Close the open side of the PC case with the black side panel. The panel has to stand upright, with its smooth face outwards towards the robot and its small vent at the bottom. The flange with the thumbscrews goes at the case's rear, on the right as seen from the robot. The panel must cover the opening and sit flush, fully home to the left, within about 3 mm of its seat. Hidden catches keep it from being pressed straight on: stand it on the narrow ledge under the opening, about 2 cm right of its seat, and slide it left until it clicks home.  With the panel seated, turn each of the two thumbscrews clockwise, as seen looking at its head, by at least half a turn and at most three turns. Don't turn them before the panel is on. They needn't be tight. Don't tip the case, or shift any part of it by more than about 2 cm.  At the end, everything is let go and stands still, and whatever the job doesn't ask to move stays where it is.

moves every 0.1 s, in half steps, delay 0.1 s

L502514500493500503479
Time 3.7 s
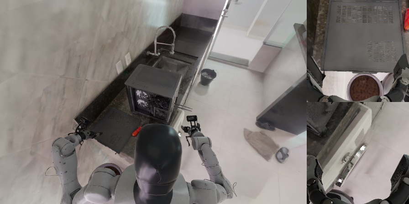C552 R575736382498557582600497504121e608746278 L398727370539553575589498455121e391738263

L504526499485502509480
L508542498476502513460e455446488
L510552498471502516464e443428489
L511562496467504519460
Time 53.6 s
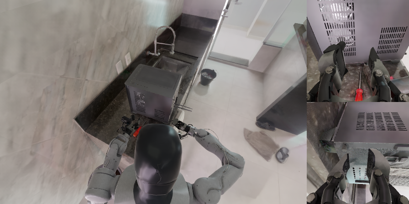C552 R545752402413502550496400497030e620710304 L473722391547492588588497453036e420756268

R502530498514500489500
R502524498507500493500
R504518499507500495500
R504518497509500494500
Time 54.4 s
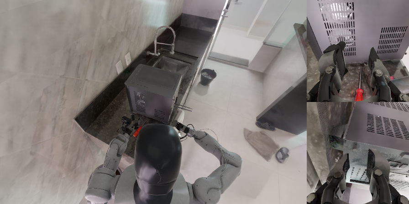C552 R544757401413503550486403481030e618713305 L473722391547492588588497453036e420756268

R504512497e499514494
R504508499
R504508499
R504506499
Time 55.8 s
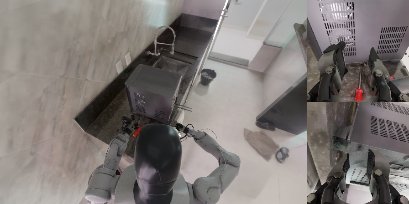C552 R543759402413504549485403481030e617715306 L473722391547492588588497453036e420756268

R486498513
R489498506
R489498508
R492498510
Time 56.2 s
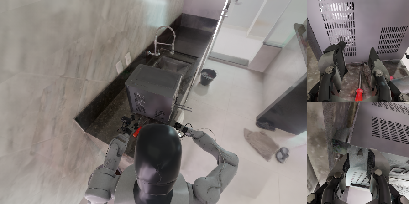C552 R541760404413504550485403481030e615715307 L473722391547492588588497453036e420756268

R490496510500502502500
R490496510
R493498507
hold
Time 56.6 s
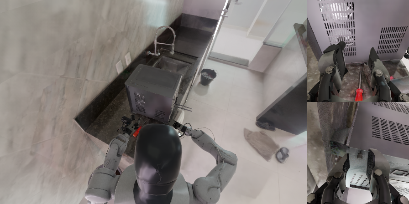C552 R539760405413503550485403481030e614716308 L473722391547492588588497453036e420756268

hold
hold
R500498500500500500494
R500498500500500500494
R500498500500500500488
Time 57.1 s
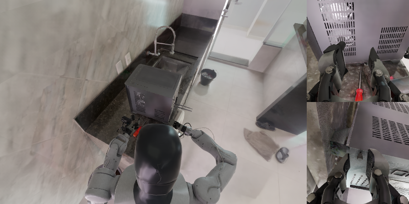C552 R539760406414503550485403481027e614716309 L473722391547492588588497453036e420756268

R500498500500500500488
R500498500500500500489
R500500500500500500491
R502500500500500500493
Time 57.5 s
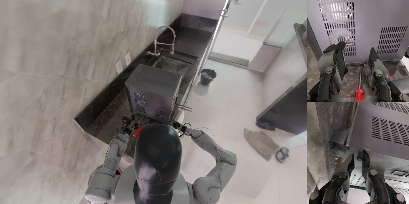C552 R539759406413503550485403481011e614716309 L473722391547492588588497453036e420756268

R502502500500500500494
R502502500500500500495
R502502500500500500495
R502502500500500500504
hold
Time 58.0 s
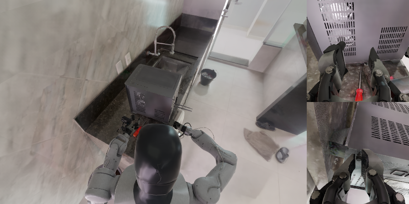C552 R539759406413503550485403481010e614716309 L473722391547492588588497453036e420756268

hold
hold
R500502500469502518500
R500502500440504536500
R502500500433506542500
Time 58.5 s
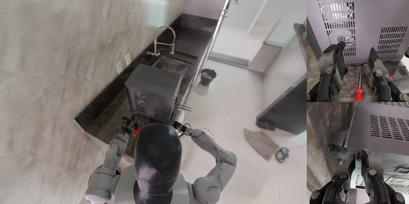C552 R539759406414502550499400503010e614716308 L473722391547492588588497453036e420756268

R503500495431506542500
R505498493431504542500
R505498495432504540500
R504500497432504540500
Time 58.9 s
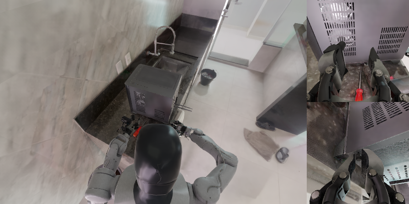C552 R540760406415502552526416547010e615717307 L473722391547492588588497453036e420756268

R502502500431504542500
R500504502430504540500
R500504502432502538500
R500504502432502538500e497518493
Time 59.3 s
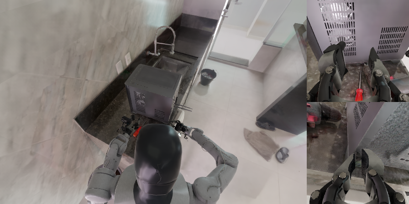C552 R540761407415503553548462579010e615718306 L473722391547492588588497453036e420756268

R500504500430504538500e496520491
R500504500430506540500
R500504498432504538500
R500504498432502538500
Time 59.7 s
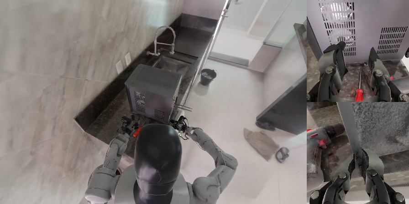C552 R540762407416506553553522582010e614720305 L473722391547492588588497453036e420756268

R500504498430502538500
R500504498430504538500
R497504496430504538500
R497504496432504538500e497512494
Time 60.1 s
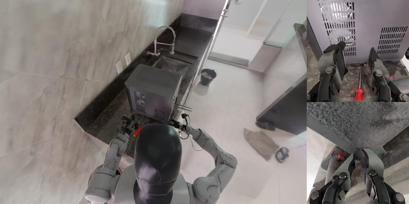C552 R540763406415508553540574553010e614720306 L473722391547492588588497453036e420756268

R497502496432504538500e496518491
R497502496430504540500
R497502494430504540500
R497500496432506540500
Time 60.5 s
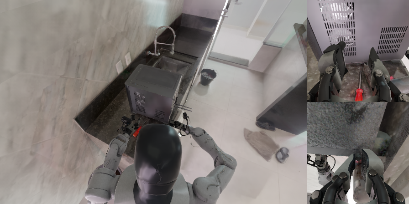C552 R539763405415510552515599505010e613722306 L473722391547492588588497453036e420756268

R497500496432506540500
R497500494461502522500
R497498496491498506500
R497498496e497510496
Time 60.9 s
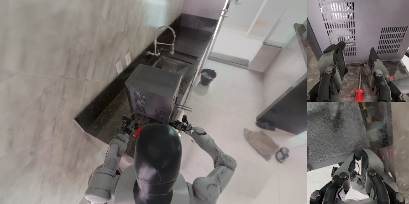C552 R539763404415511551493595469009e613723305 L473722391547492588588497453036e420756268

R495500497e499508496
R495500497
R495500497
R497500496
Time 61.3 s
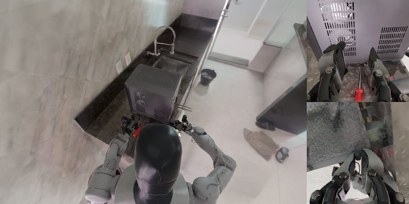C552 R539763404415511551493595468009e613724305 L473722391547492588588497453036e420756268

R497500496
R497500496
R497500496
R497500496500500500525
R497500496500500500525
R498498500500500500517
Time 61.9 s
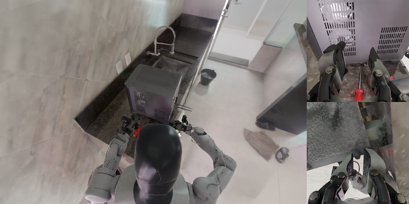C552 R538763403414511550493595468030e613724304 L473722391547492588588497453036e420756268

R501498504
R501498504
R500496502
R500496502
R509496494507504497500
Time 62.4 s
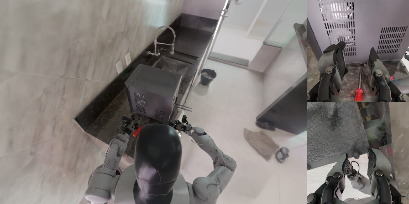C552 R538763403414511550493595468034e614724304 L473722391547492588588497453036e420756268

R520498486515506495500
R530502476517508495500
R533506473517512493500
R521504482547504470500
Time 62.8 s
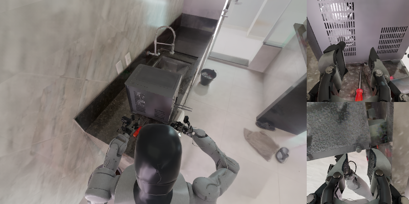C552 R542762401417508556496598479034e616723301 L473722391547492588588497453036e420756268

R508504490578496448500
R500500498585494443500
R500500498584494441500
R500498498587494442500e500512490
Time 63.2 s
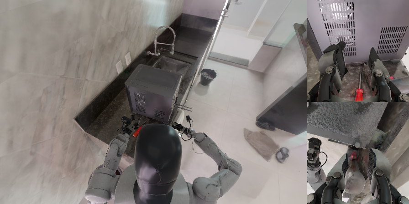C552 R545764401419507559536584540034e618722298 L473722391547492588588497453036e420756268

R500498498589494442500e497520486
R500498498592494439500
R497498494599492434500
R497496494605492431500
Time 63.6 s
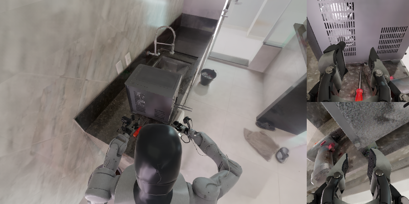C552 R546763402420506559556539573034e618723297 L473722391547492588588497453036e420756268

R495496495610490428500
R494496491612488425500e497512493
R494496491612488425500e497510494
R495466493582490449500
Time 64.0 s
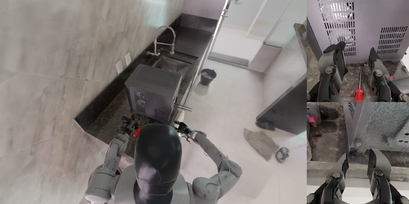C552 R547761403419503558548448570034e619723296 L473722391547492588588497453036e420756268

R494436491546494473500
R504414499533498481500
R506412499531498482500
R506412501531498482500
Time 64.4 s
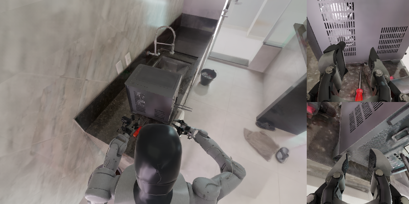C552 R546746402417501556534422553034e622720294 L473722391547492588588497453036e420756268

R506412499531498482500
R506412501531498484500
R506412501531498484500
R504412501531498482500
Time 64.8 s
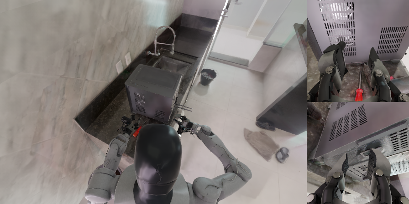C552 R547729402416500554522409534034e625714292 L473722391547492588588497453036e420756268

R504410499531498482500
R504410499531498484500
R504412501531498484500
R502412500531498482500
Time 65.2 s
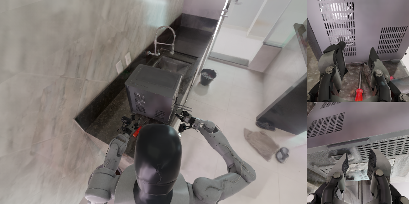C552 R547713402415499553511402516034e626710292 L473722391547492588588497453036e420756268

R500410500531498482500
R498410500531498484500e500490508
R496412501531498484500e496492513
R492416500529496484500
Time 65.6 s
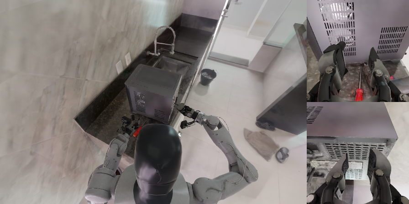C552 R547695402414499552497400493034e627706293 L473722391547492588588497453036e420756268

R488420500529496484500
R494450503517498491500
R498480500
hold
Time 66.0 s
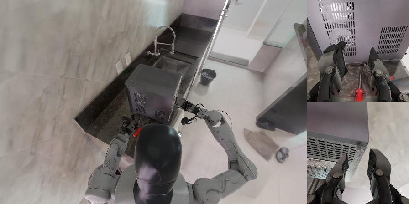C552 R545683401413498550489403478034e626704296 L473722391547492588588497453036e420756268

hold
hold
R493502503
R487502507
R482502512500500500495
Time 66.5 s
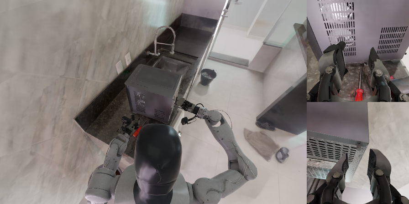C552 R544683402413499549489403478034e625704296 L473722391547492588588497453036e420756268

R484500511500502500495
R485500509
R489500504
R489502504
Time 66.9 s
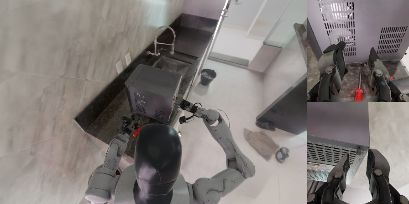C552 R542683404413499550489403478029e624704299 L473722391547492588588497453036e420756268

R489502508
R489500508
R489500508
R493500505
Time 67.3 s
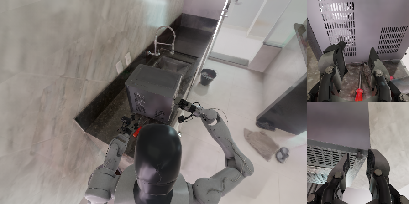C552 R539683405413499550489403478029e623705300 L473722391547492588588497453036e420756268

hold
hold
hold
R500500500500500500494
R500500500500500500494
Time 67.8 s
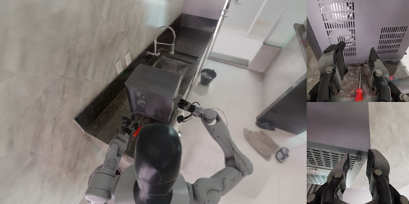C552 R539683405413499550489403478027e623705301 L473722391547492588588497453036e420756268

R500500500500500500488
R500500500500500500488
R500500500500500500489
R500500500500500500492
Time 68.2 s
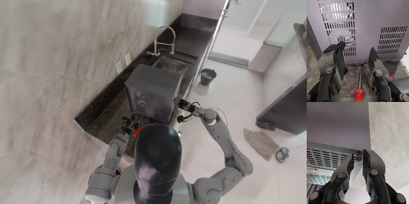C552 R539683405413499550489403478011e623705301 L473722391547492588588497453036e420756268

R500500500500500500494
R500500500500500500495
R500500500500500500495
R500500500500500500495
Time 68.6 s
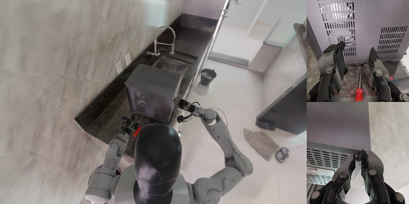C552 R539683405413499550489403478009e623705301 L473722391547492588588497453036e420756268

R500500500500500500504
hold
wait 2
R500500500469500520500
R500500500440500538500
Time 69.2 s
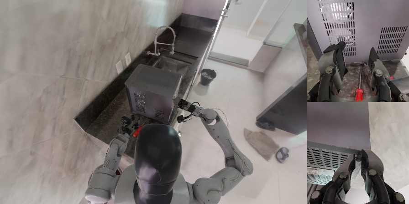C552 R539683406414498550495401488010e623705301 L473722391547492588588497453036e420756268

R500502500433500542500
R500502500430500540500
R500502500430500540500
R500504500430500538500
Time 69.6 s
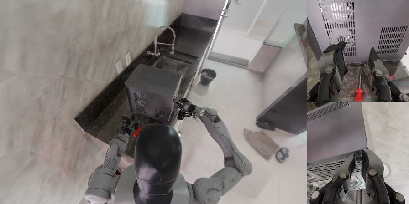C552 R539683406414498551522408532010e622706302 L473722391547492588588497453036e420756268

R500504500430500538500
R500506500430500538500
R500506500430500536500
R500506500430500536500
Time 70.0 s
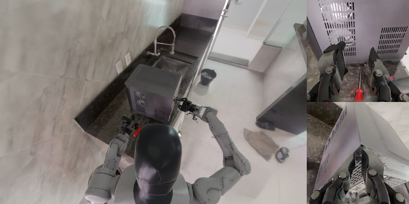C552 R540684407415500552544447572010e622707302 L473722391547492588588497453036e420756268

R498506500428502537500
R498506502428502537500
R498506500430500536500e493506507
R498506500430500538500e493512507
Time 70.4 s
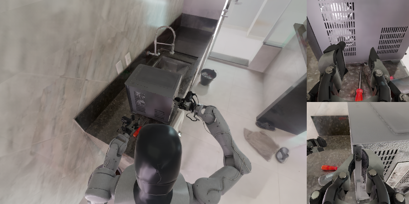C552 R540685407415503552552505585010e621705303 L473722391547492588588497453036e420756268

R498506498430502540500
R498506498430504538500
R495504497430504538500
R495504497430502538500
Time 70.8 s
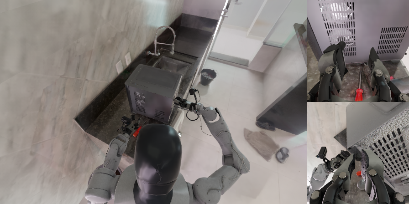C552 R539687406415506552542568561010e620707304 L473722391547492588588497453036e420756268

R495504497430502538500
R497502496428502540500e489524506
R497502496428502540500e487528509
R495502497430502540500
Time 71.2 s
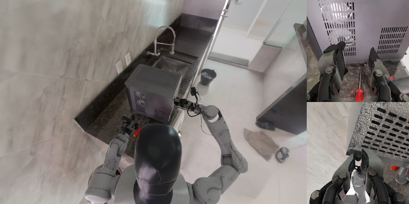C552 R539687405415508552521596520010e619709305 L473722391547492588588497453036e420756268

R496500499430504540500
R496500499430504540500
R498500498461502522500
R498500498491500506500
